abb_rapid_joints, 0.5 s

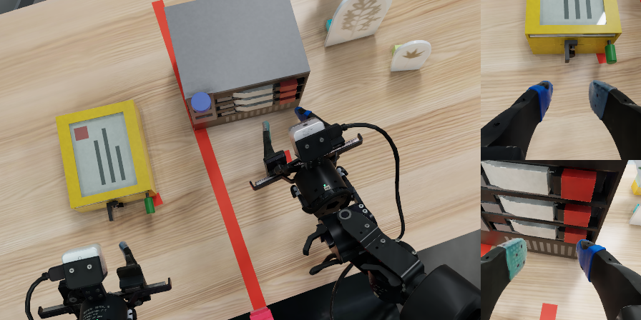R joints -4 17 -29 70 24 -16 15, 329 -139 86, 94 6 -33, 7 -100 1, 44. L joints 28 -29 17 101 -23 14 14, 233 155 86, 76 -11 -64, -14 -99 1, 34. Camera 137 -2 817, 21 -8 -98, -35 -94 0
T_ROB_R: MoveAbsJ [-4.5,16.7,-28.9,69.9,24.4,-16.0,15.2], vmax, fine, tool0;
T_ROB_R: g_MoveTo 43.7;
T_ROB_L: MoveAbsJ [28.3,-28.9,16.7,101.5,-23.0,13.7,13.6], vmax, fine, tool0;
T_ROB_L: g_MoveTo 34.0;

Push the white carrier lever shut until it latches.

T_ROB_R: MoveAbsJ [-9.7,18.0,-29.6,74.8,24.4,-16.7,14.5], vmax, fine, tool0;
T_ROB_R: g_MoveTo 44.9;
T_ROB_L: g_MoveTo 34.2;
